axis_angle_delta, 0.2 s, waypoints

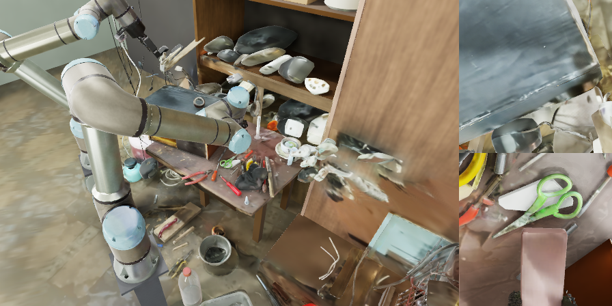R 527 -41 190, 17 45 -88, -97 25 -6, 25. L 377 370 437, 49 1 -87, -3 100 -1, 88. Camera 3 -892 947, 40 64 -65, 86 -52 1

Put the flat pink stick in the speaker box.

right position: -8.9 0.3 6.1; rotation: 0.33 -0.08 -0.94 18.4; gripper: 0.0
